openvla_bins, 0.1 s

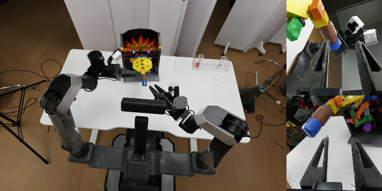R 53 -39 798, -58 -69 44, 74 -22 64, 31. L -47 -100 772, 99 11 -1, 2 -21 -98, 37. Camera 902, 1 -50 -87

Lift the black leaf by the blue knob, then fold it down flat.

124 120 134 137 136 118 83 131 135 128 113 129 129 101
